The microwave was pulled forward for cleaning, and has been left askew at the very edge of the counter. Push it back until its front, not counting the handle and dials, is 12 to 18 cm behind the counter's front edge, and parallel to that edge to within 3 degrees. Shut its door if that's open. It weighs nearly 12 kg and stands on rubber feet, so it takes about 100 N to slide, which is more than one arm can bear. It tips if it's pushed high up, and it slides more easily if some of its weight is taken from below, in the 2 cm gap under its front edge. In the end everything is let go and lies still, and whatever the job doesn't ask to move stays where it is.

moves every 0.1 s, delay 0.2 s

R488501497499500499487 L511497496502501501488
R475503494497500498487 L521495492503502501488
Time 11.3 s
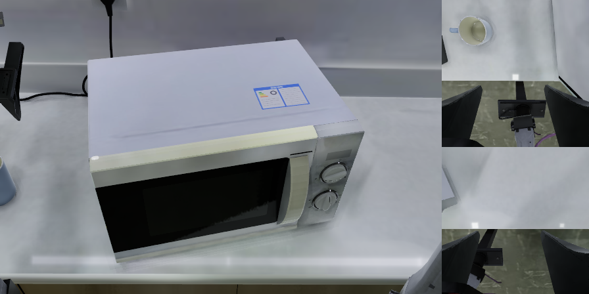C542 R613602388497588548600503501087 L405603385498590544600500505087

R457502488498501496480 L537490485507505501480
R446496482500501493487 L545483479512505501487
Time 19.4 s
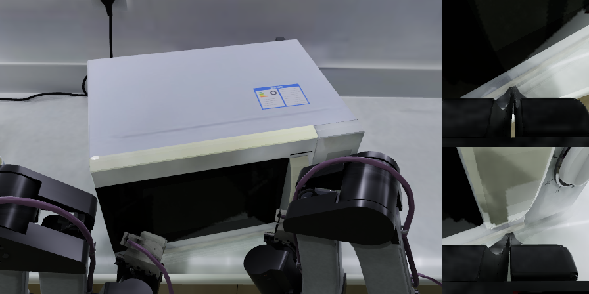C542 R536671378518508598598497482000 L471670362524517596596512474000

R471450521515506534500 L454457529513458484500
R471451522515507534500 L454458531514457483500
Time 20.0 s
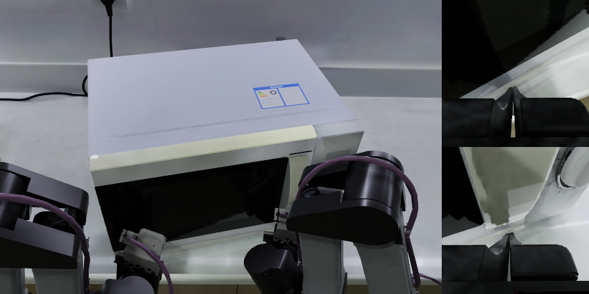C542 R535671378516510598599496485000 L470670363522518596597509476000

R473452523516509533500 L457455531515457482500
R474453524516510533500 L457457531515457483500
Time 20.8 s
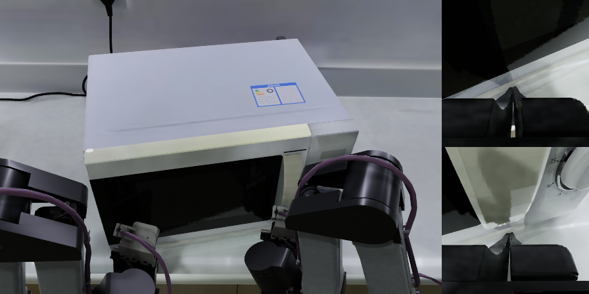C542 R533671379513510599599498487000 L468670366517518597598506482000

R478454525516513530500 L465452528515460481500
R478453525515513530500 L465450528515459481500
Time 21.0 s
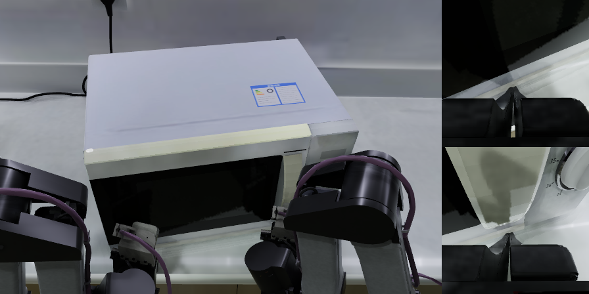C542 R533671379514510599599498487000 L468670366517518597598506482000

R478452525515513530500 L466449528515459480500
R478450525516513531500 L466447528515459479500
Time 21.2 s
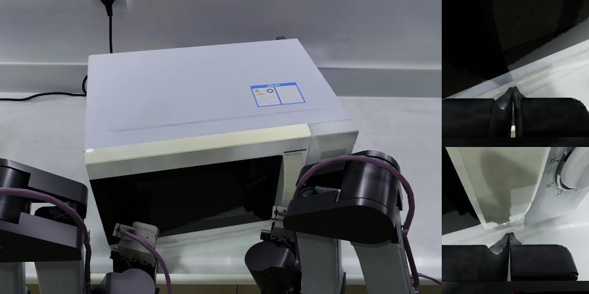C542 R533671379514510599599497486000 L468670366517518597598506482000

R477445527517514534500 L466447529516459479500
R477447525516513531500 L466447530516458479500
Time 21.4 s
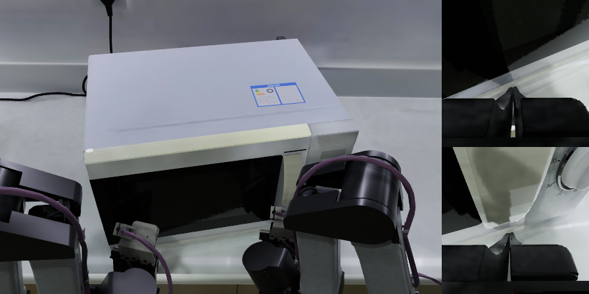C542 R533671379515510598599496486000 L468670366516519597598506482000

R477446524516513532500 L466448531517458479500
R477445524517513532500 L466446532517458478500
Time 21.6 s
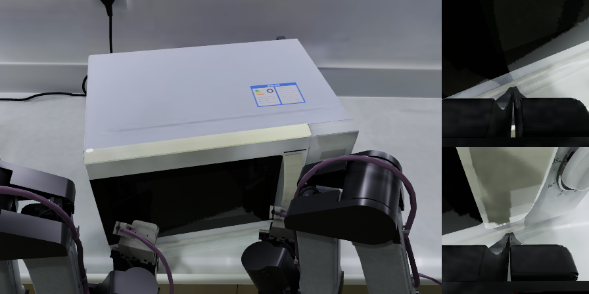C542 R533671379515510598599495485000 L468670366516520597598505483000

R477444524517513533500 L466445532518458479500
R477445525518513533500 L467443532518457478500
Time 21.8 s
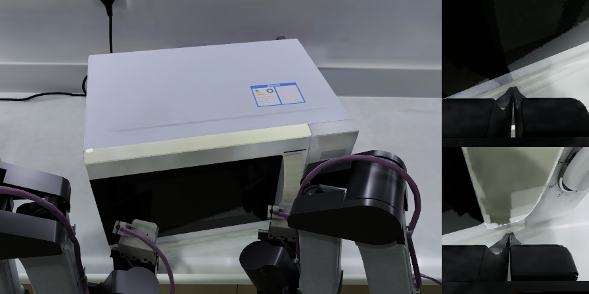C542 R534671379516510598599494485000 L468670366516520597598505483000

R477445525518513534500 L467442530518458479500
R479447525518514533500 L469443530518458479500
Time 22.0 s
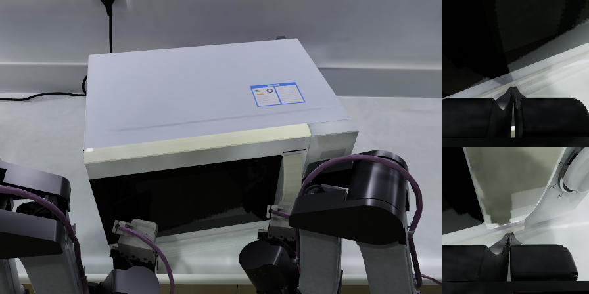C542 R533671379515511598599493486000 L467670366514520597599504485000

R480443528520517536500 L472444528518461478500
R481446525518516533500 L473444529518460478500
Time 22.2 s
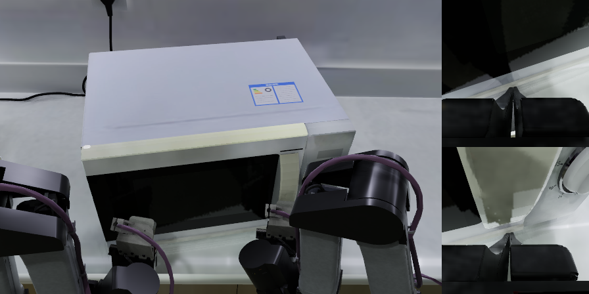C542 R532671379514511598599493487000 L466670367512520597599504487000

R482447526518516532500 L473445530518460478500
R484448527518517532500 L475442532519459476500
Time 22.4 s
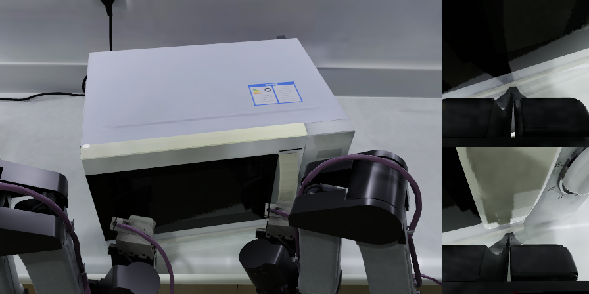C542 R532671380513511599599494488000 L465670368510519598599503489000

R484448527518517531500 L478443529518462477500
R484449527518518532500 L478436532520460474500
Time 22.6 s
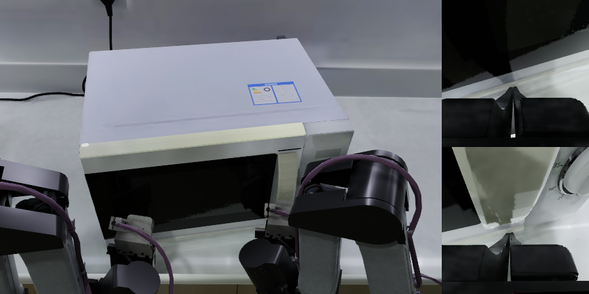C542 R531671380513511599599493488000 L464670368509520598599505490000

R484447527518518532500 L482439529518463475500
R484446526518518532500 L483438527518464476500
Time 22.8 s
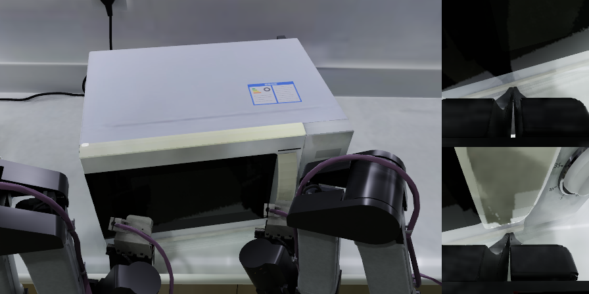C542 R531671380512511599599493488000 L464670368507519598600504492000

R485447526518518532500 L483436529519463474500
R485448527518518532500 L486438528519465474500
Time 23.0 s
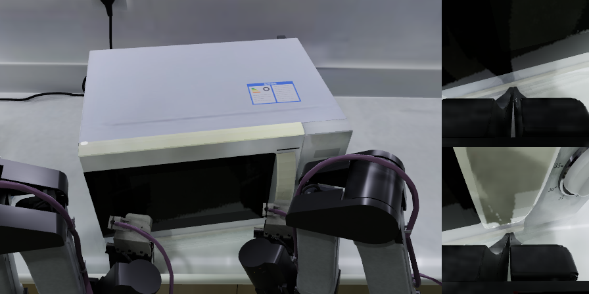C542 R531671380512511599599493488000 L463670369506519598600505493000

R485448528518519532500 L486439529519465474500
R485449529518519531500 L486441530519464474500
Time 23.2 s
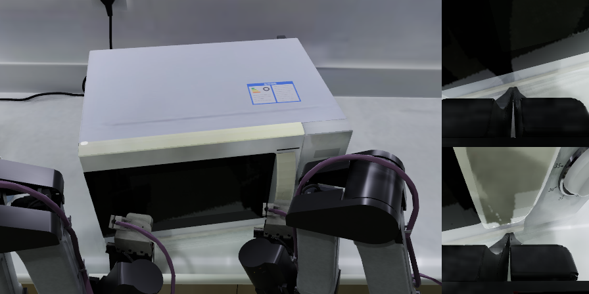C542 R531671380512511599599493488000 L463670369505520598600505494000

R487444530519520533500 L487437532520463472500
R487446527518519531500 L491439529519466473500
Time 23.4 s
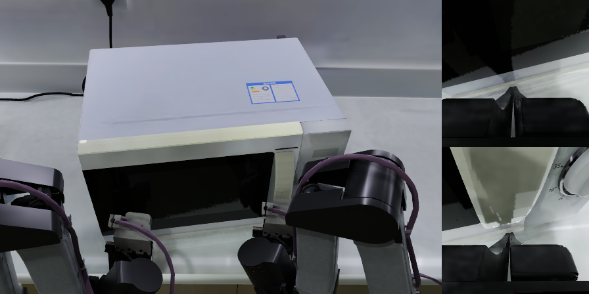C542 R530671380512511599599494488000 L462670369503519598600505496000

R487445526518519531500 L492439529519467473500
R488446527518520531500 L493439528519467474500
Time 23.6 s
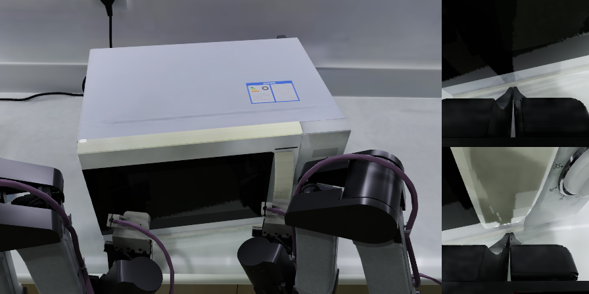C542 R530671381512511599599494489000 L462669370502519598600504497000

R489447527518520531500 L494435531521465471500
R489445527518520531500 L497439529519468472500
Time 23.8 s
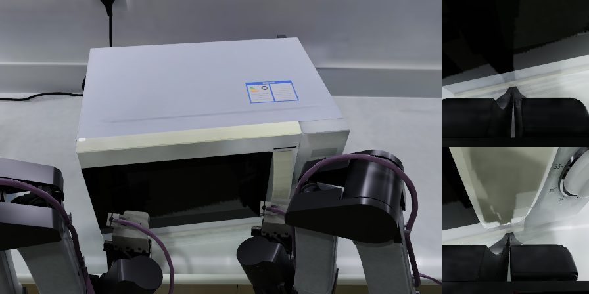C542 R530671381512511599599493489000 L461670370500519598600506499000

R489444526518520531500 L497440529519468472500
R491444526518521530500 L499436530520468471500
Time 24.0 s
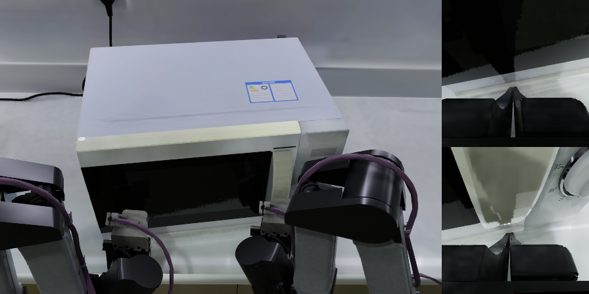C542 R529671381512511599599493489000 L460669371499518598600505500000

R491443526518520530500 L502437528519470472500
R491443526518520531500 L502438529519470472500
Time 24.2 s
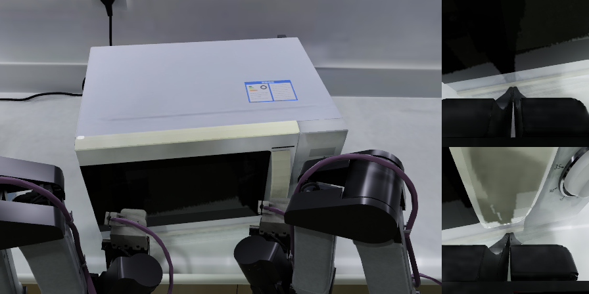C542 R529671381513511599599493488000 L460669371498518598600505501000

R492444526518520530500 L503440529519470472500
R492442526519520530500 L503440530519470472500
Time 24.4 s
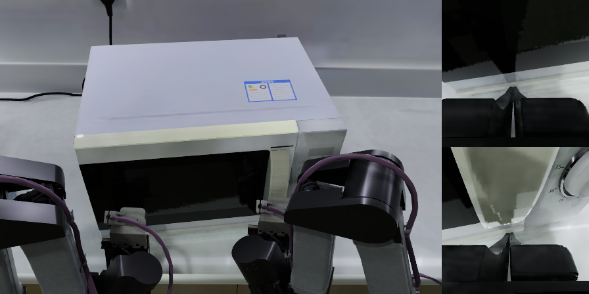C542 R529671381513511599599493488000 L459669372497518598600504502000

R492441526519520530500 L504440531519470472500
R494443526518521530500 L505441530518471472500
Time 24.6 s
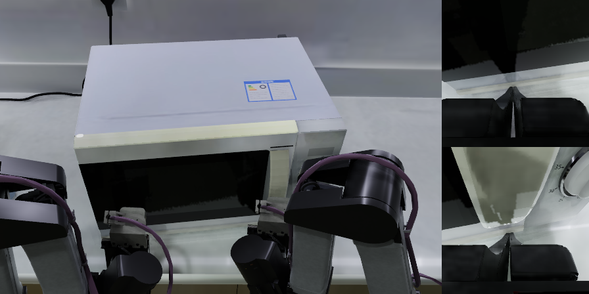C542 R528671382512511599599493488000 L459669373495517598600504504000

R498446526518523529500 L508444527518474473500
R499445527519524530500 L510437530519472469500
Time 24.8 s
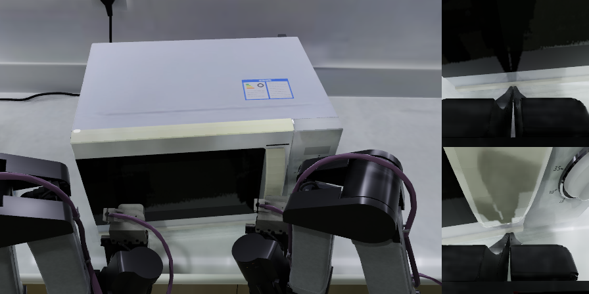C542 R527670382510511599599493490000 L457669373492516598600505507000

R499445527518523529500 L515434531520473467500
R499445527518523529500 L516437526519477469500
